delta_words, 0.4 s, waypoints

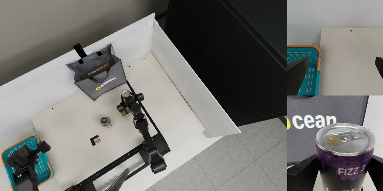R -120 1097 341, -48 26 83, 86 -1 50, 55. L -633 1024 11, -40 66 63, 85 0 53, 86. Camera 1298, 0 96 29, 100 0 0

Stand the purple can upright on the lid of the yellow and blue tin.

R left 22 down 13 near 87 ccw 6 close 3 L right 0 tipaway 0 open 1
